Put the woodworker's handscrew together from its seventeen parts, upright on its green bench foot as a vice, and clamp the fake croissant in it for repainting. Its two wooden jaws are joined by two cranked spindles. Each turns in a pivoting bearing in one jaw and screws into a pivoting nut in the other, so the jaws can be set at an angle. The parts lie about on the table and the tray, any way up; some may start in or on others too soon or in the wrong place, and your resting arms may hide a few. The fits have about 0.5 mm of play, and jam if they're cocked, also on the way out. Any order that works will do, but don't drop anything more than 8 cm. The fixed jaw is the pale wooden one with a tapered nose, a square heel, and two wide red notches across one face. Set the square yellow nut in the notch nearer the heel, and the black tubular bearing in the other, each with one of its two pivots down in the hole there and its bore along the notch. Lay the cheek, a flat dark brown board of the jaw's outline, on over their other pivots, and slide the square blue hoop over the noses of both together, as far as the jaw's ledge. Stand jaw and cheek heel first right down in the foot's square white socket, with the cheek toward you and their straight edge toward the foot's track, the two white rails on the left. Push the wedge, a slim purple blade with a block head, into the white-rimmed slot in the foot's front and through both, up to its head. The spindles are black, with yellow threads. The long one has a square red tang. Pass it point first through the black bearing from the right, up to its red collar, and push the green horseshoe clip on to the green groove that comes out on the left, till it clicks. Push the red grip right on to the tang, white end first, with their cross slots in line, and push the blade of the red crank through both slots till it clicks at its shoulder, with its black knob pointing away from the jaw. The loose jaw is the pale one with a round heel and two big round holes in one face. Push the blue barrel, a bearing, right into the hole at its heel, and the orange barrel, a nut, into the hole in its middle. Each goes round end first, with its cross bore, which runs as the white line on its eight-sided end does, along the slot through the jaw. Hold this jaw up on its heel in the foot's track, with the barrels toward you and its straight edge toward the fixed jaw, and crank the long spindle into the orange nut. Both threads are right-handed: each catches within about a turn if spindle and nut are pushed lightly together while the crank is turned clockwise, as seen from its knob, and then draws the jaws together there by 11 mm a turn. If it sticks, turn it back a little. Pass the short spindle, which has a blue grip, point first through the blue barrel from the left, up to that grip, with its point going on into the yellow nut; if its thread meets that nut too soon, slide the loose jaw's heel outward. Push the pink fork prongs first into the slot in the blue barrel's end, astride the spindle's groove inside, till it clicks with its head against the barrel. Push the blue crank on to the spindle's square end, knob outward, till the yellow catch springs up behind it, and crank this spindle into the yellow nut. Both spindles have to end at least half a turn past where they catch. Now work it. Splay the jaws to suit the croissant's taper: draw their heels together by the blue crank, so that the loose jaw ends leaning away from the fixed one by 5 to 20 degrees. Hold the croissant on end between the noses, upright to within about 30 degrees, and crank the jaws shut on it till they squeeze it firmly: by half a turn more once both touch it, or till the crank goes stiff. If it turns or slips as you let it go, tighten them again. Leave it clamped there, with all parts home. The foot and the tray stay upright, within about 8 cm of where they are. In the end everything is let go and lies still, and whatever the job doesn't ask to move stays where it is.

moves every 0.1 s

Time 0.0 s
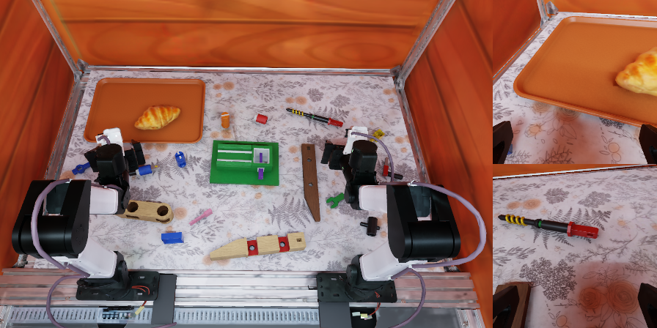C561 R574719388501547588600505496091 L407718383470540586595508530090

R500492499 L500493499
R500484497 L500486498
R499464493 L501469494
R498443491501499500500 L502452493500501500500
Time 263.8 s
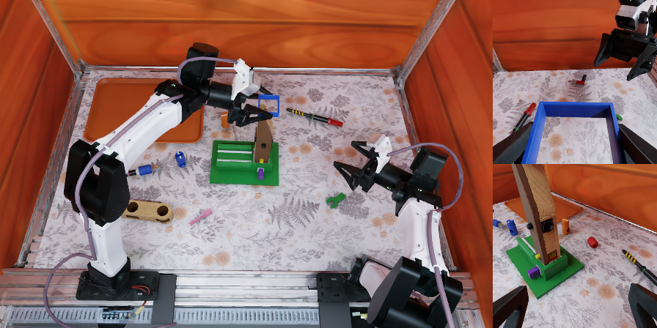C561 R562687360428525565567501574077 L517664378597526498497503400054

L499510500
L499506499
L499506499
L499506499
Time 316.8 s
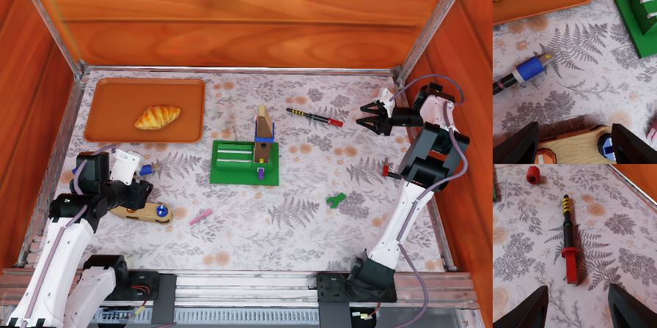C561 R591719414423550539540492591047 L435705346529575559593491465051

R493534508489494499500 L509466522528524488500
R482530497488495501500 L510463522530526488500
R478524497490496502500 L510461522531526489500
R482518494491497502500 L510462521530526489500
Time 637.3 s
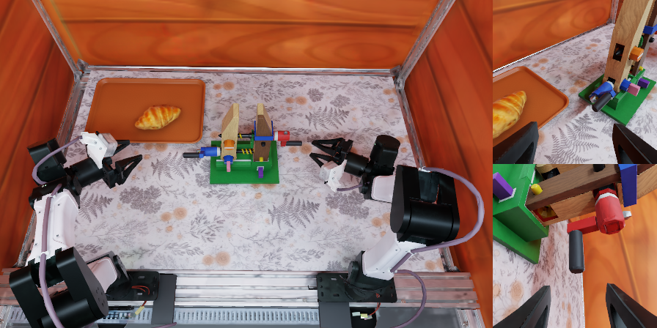C561 R548708376415517549502407536043 L433687361571525566568501427053

L504497498
L504497498
L504498498
L503498498
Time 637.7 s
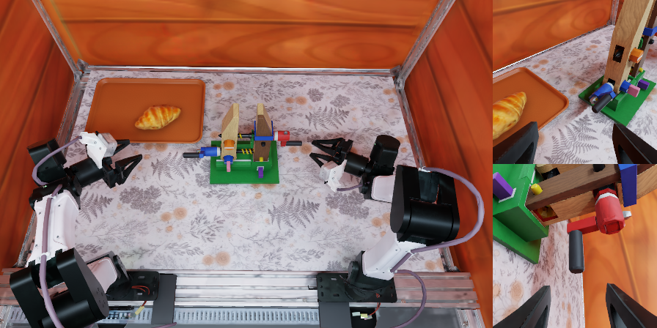C561 R548708376415517549502407536043 L433686360571524566568501427053

L503499498
L502499499
L502500499
hold
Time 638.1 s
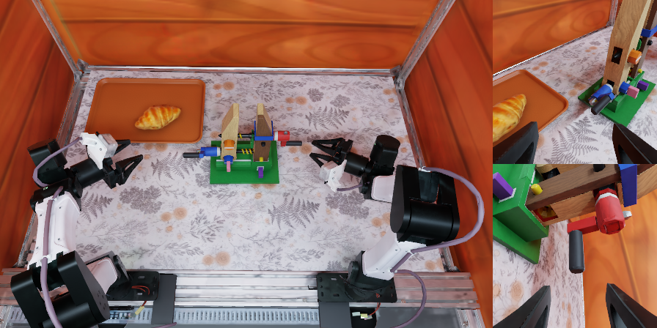C561 R548708376415517549502407536043 L434686360571524566568502427053

hold
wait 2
R495501502
R490502504
R483503508
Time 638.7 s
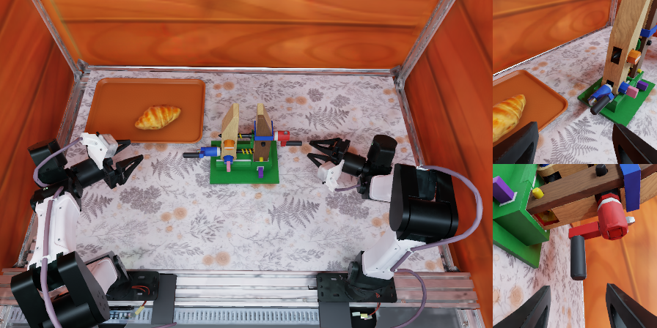C561 R545709376414517547501406535043 L434686360571524566568502426053

R483503511
R485502513
R492500511
R495499511500503500500
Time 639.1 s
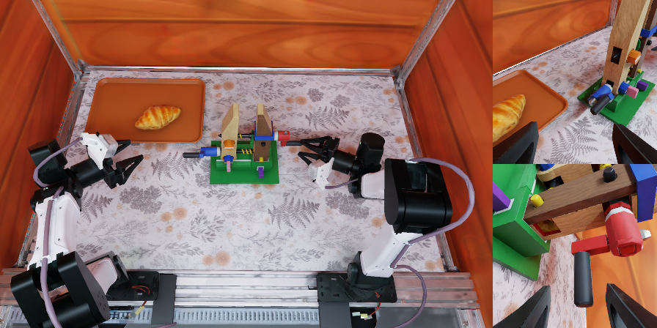C561 R540710378413517546500406535043 L434686360571524566568502426053

R496499510500503500500
R494500510
R494502508
R496502507
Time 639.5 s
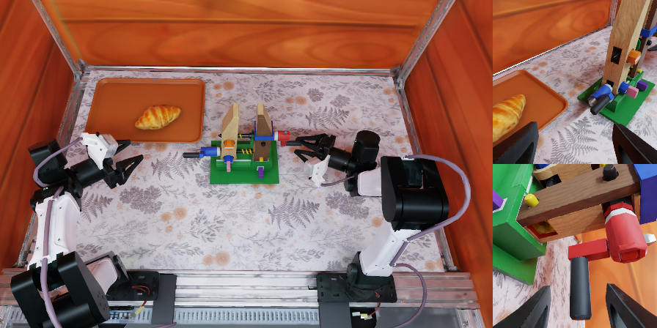C561 R537710380413517546500406535043 L434686360571524566568502426053

R497501507499503501500
R496501508500503501500
R497500507
R499499506
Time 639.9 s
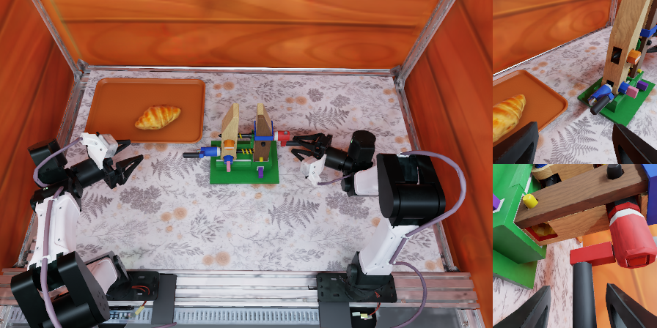C561 R535711381413517546501407535043 L434686360571524566568502426053

R502498505
R502498504
R502499503
R502500502
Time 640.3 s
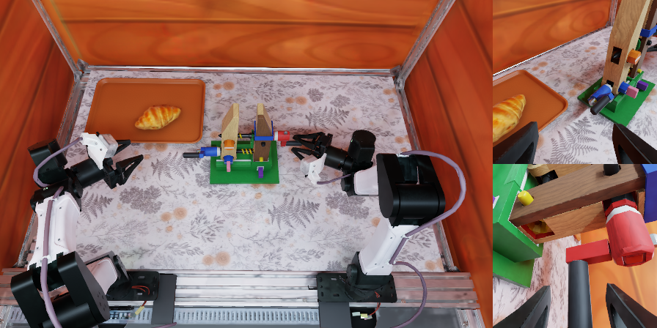C561 R535710382414516548501406535043 L434686360571524566568502426053

hold
hold
R500501500499500500460
R500501500499500499460
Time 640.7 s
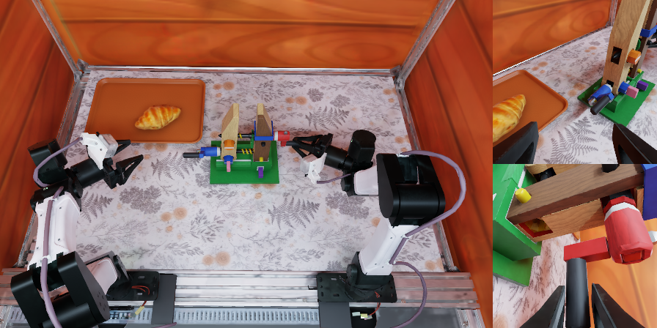C561 R536710382414516548502406535018 L434686360571524566568502426053

R500501499499500499478
R500501499499500500486
R500501499499500500486
R500501499499500500486
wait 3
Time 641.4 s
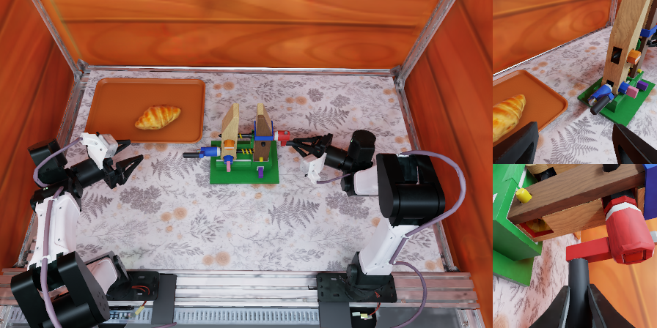C561 R536710382414517548502407535015 L434686360571524566568502426053

hold
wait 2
R499499497500499500490
R498500494499498500490
R497500491499497501490
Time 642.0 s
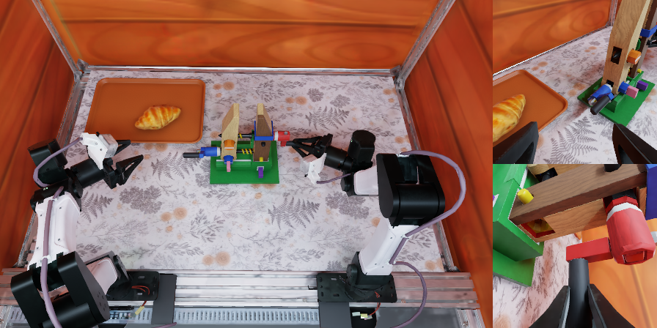C561 R536711382414517548502407536014 L434686360571524566568502426053

R498498489499497501490
R498497486499497501490
R498497483499497501490
R498496482499497501490
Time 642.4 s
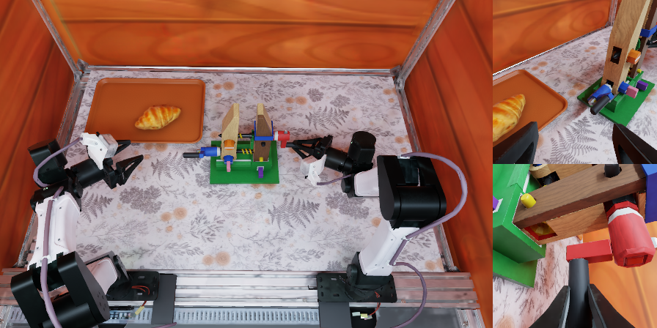C561 R536711380414517548502407537014 L434686360571524566568502426053

R497496482499496501490
R497496485500496501490
R497495486500496501490
R498493485501496501490
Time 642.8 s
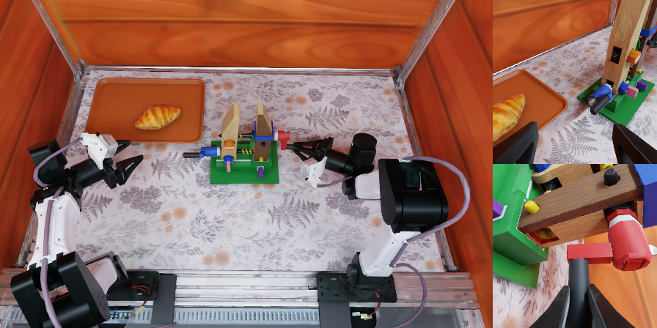C561 R536710379414518548502407538014 L434686360571524566568502426053

R498491484501496501490
R498490484502496501490
R498489485503496501490
R498489486503497501490
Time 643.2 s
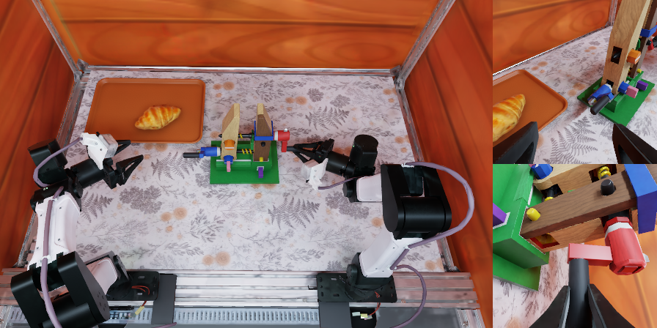C561 R536709376414518548502408538014 L434686360571524566568502426053

R498487487504497501490
R498486489504497501490
R498485491504497501490
R498484492504497501490
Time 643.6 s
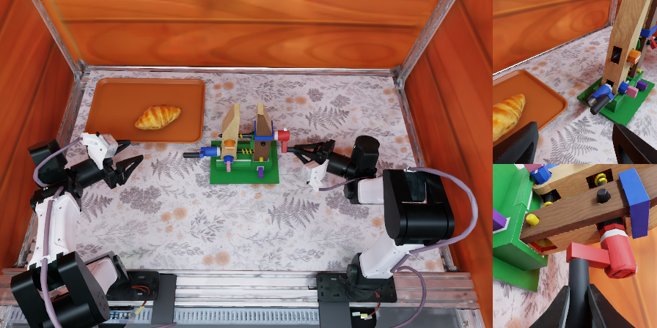C561 R536707375414518548502408538014 L434686360571524566568502426053

R498482492505497500490
R499480493506497500490
R499480494507497500490
R499480496508498500490
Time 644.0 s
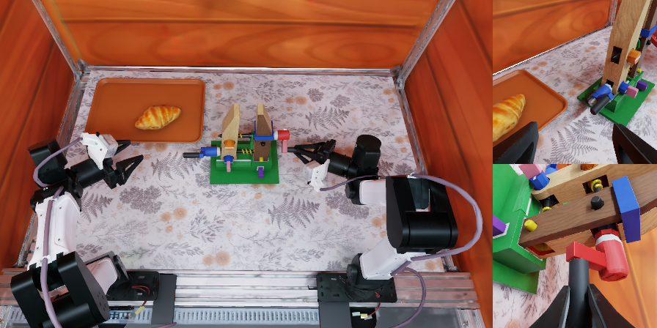C561 R535705374414519547502408540014 L434686360571524566568502426053

R499479498508498500490
R499477499509498500490
R500475500509498500490
R500474501510498500490
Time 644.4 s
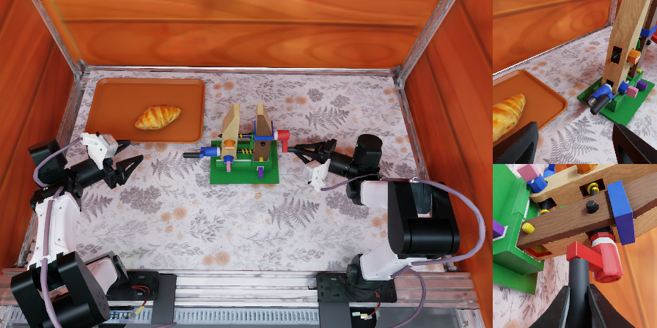C561 R536703373414519547502408540014 L434686360571524566568502426053

R500473502510499500490
R500473504510499500490
R500473504510499500490
R500473506510499500490
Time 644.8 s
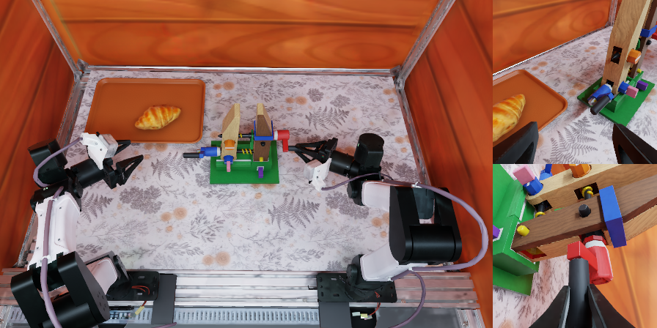C561 R536701372414518547502408539014 L434686360571524566568502426053

R500472507510499500490
R501471508510500500490
R501469509510500500490
R501467510511500500490
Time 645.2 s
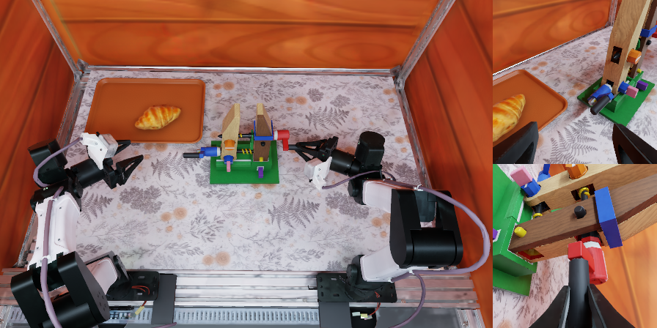C561 R536700372414519547502408540014 L434686360571524566568502426053

R501468510511500500490
R501469513511500500490
R501469515511501500490
R500500500500500500490
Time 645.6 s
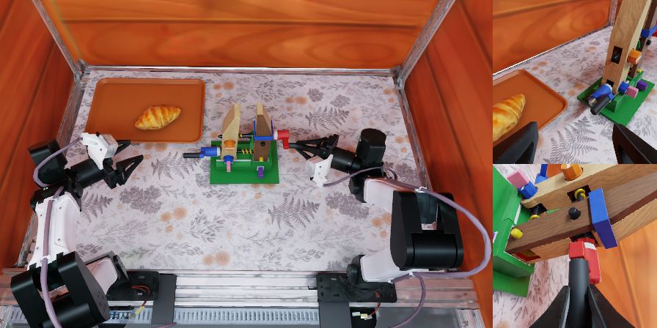C561 R536699373413519546502409541014 L434686360571524566568502426053

R500500500
hold
hold
hold
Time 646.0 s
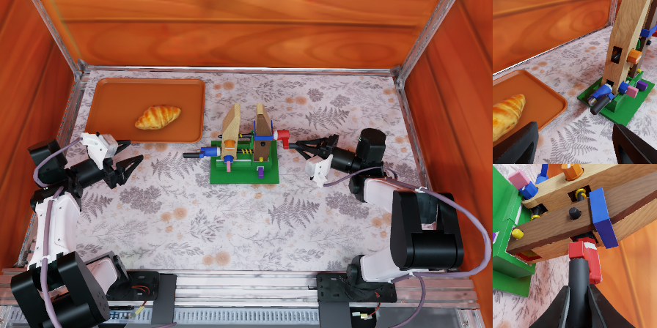C561 R536699373413519546502409542014 L434686360571524566568502426053

hold
hold
R500500500500500500490
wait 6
R500497500502500500490
R500494501505500500490
R500491502507501500490
R500488502509501500490
R500486503511501500490
R500486503510501500490
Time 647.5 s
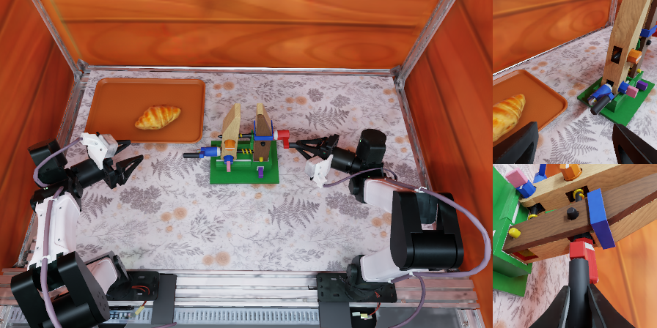C561 R536698373413518547502408539014 L434686360571524566568502426053

R500484504509501500490
R500484505508501500490
R500482506507501500490
R501480507507502500490
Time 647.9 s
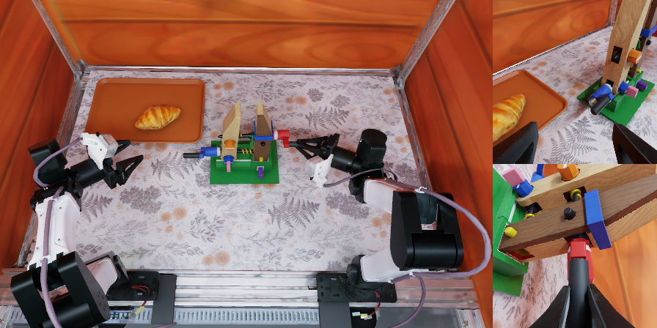C561 R536697373413517547502407537014 L434686360571524566568502426053

R501477508507502500490
R501477509507502500490
R501480511505502500490
R501485511503501500490
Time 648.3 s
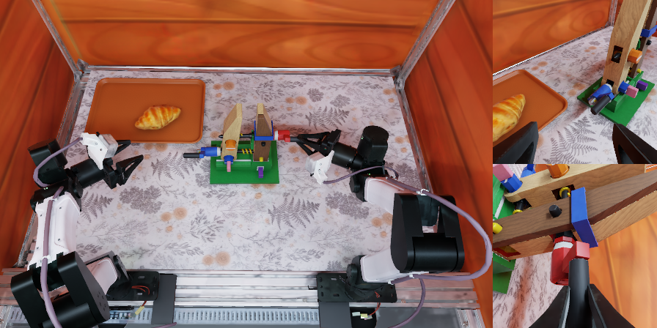C561 R536693375414515549502405532014 L434686360571524566568502426053

R501488511501501500490
R500491511
R500494510498501500490
R500496511
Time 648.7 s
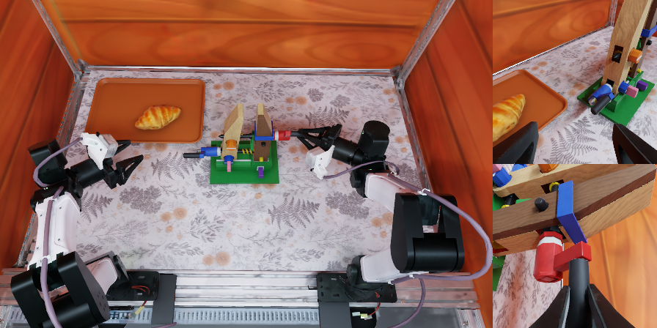C561 R536691377415515550502405532014 L434686360571524566568502426053

R501496512
R501496513
R501497513
R501497513499501500490
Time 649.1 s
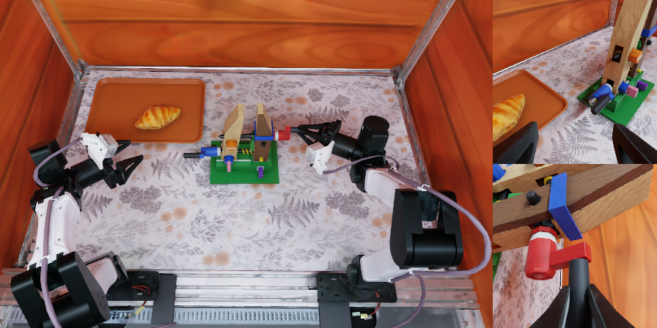C561 R536690380415516550502405532014 L434686360571524566568502426053

R501497512
R501498512
R501499513
R501499514
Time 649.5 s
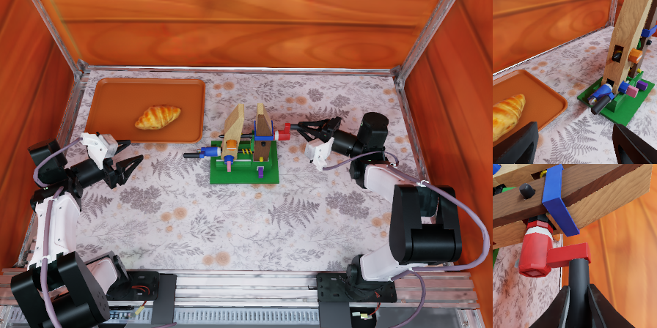C561 R536690383415516550502406533014 L434686360571524566568502426053

R501500515
R501500515
R501500514
R501501513499501500490
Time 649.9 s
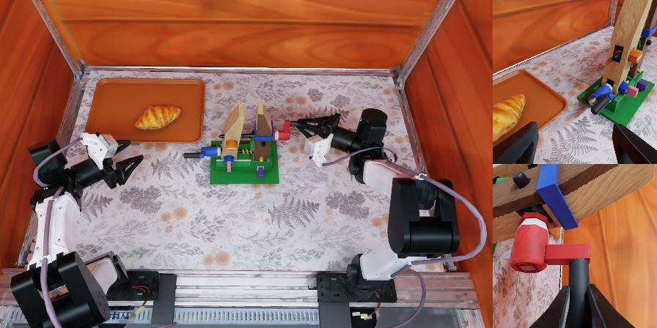C561 R536691386415517550502406534014 L434686360571524566568502426053

R501502512
R501503513
R501505513
R501505513499501500490
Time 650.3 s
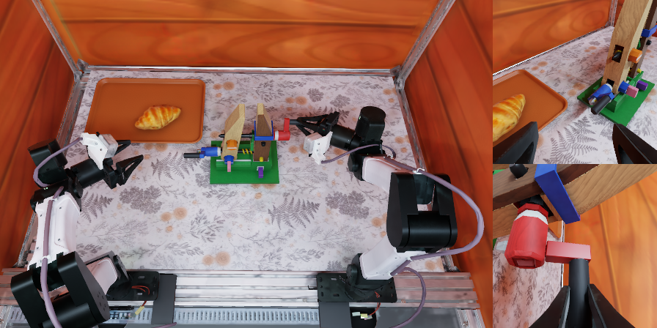C561 R536692388415517550502406535014 L434686360571524566568502426053

R501505512
R500506511
R500507510499501500490
R500508509
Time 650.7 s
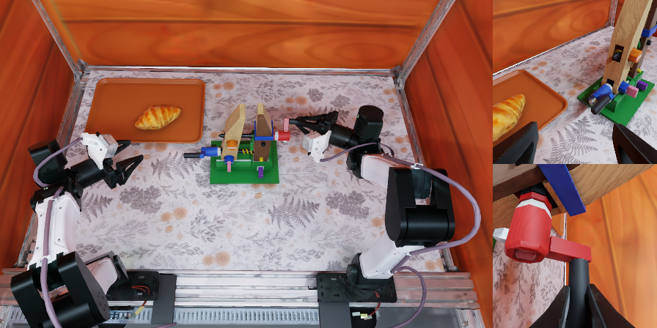C561 R536694390416518550502407536014 L434686360571524566568502426053

R500508509
R500509508499500501490
R500509508
R500509507
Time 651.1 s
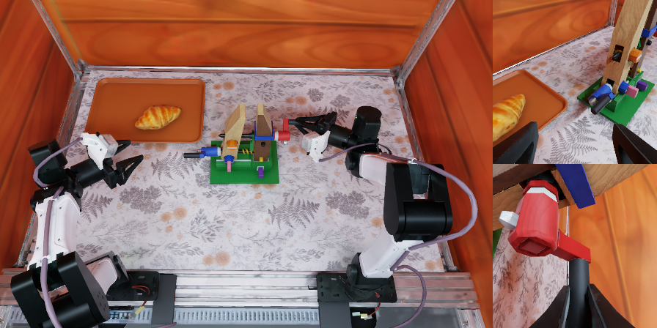C561 R536697391416519551502407537014 L434686360571524566568502426053

R499509506
R499508505499499501490
R499509504
R499509503
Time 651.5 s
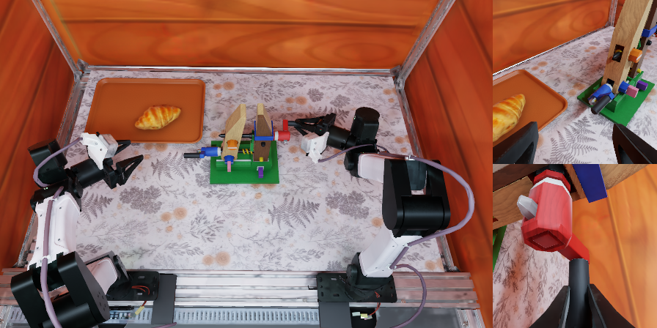C561 R536700391416520550502408539014 L434686360571524566568502426053

R499510502499499501490
R499509501
R498503501500498501490
R498499502502498501490
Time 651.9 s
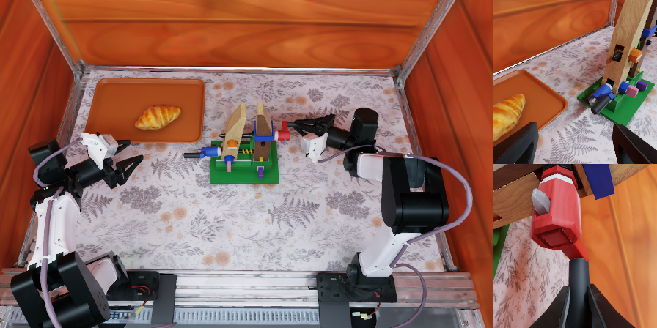C561 R536701392416520550502408539014 L434686360571524566568502426053

R498496502503498501490
R498493502503498501490
R497491502504497501490
R497492502504498501490
R498492502504498501490
R498492502504498501490
R498492502503498501490
R498492502503498501490
R498492502503498501490
R498493502503498501490
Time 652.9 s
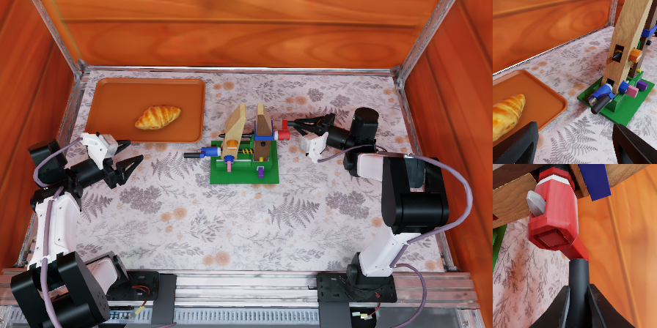C561 R536700392415519550502407538014 L434686360571524566568502426053

R498495502503498501490
R499497501
hold
hold
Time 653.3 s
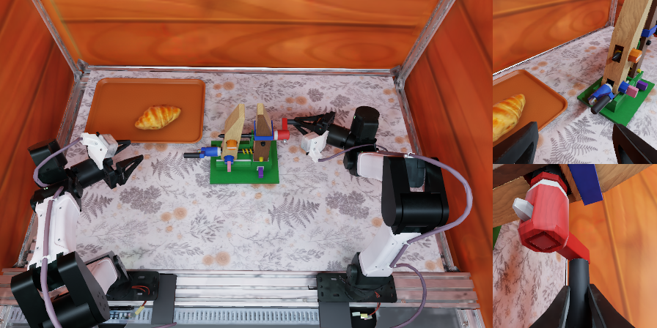C561 R535698392415517549502406535014 L434686360571524566568502426053

hold
hold
hold
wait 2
L501502501500502501492
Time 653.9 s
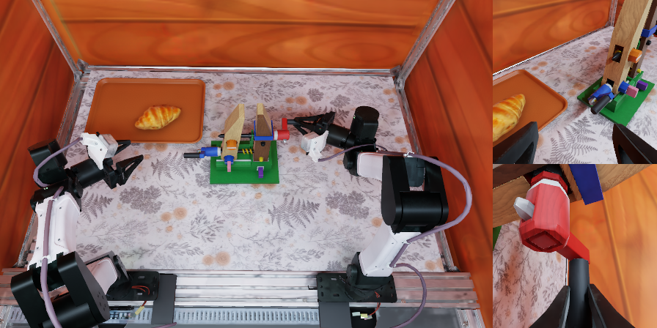C561 R535699392414517549502406535014 L434686360571524566568502426051

L503503502500504503492
L507507505500508506495
L509508508501512510500
L510508511502516513500
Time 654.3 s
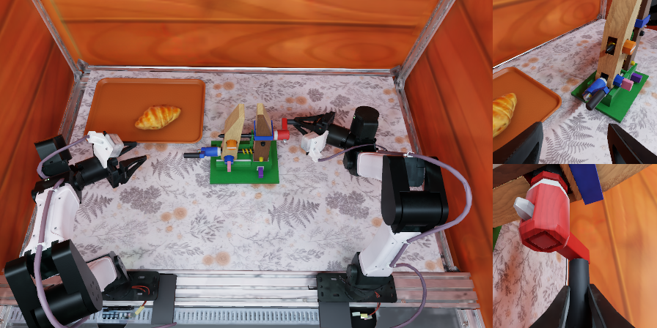C561 R535699392414517549502406535014 L436689361575527561563502422046

L511510511503518515500
L513514509502519516500
L514516507502519517500
L513517506501519517500
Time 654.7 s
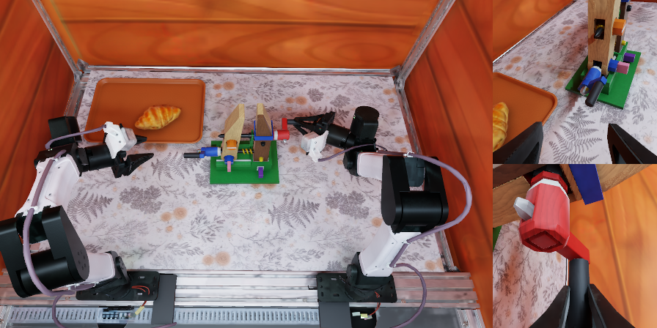C561 R535699392414517549502406535014 L441693365580539545544513411046

L512517506501520517500
L512517506500520516500
L512518505500520516500
L513518504499519515500
